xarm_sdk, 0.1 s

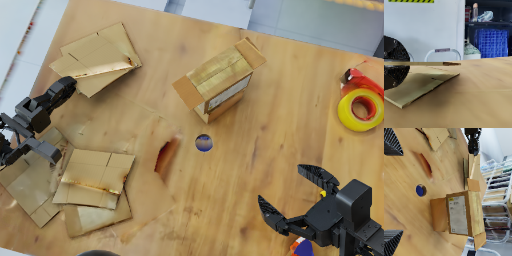R 292 -149 205, 44 68 -59, 77 -62 -14, 105. L 429 407 79, 91 -33 -25, -24 8 -97, 6. Camera 163 -2 906, 27 7 -96, 26 -97 0
right.set_servo_cartesian([292.3, -148.9, 204.8, -166.6, -53.0, 40.1])
right.set_gripper_position(850)
left.set_servo_cartesian([429.2, 407.5, 78.6, -104.5, -0.1, -109.9])
left.set_gripper_position(48)

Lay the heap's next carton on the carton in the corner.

right.set_servo_cartesian([292.2, -148.8, 204.8, -166.6, -53.0, 40.1])
left.set_servo_cartesian([462.4, 409.1, 65.2, -103.9, -0.2, -101.3])
left.set_gripper_position(0)
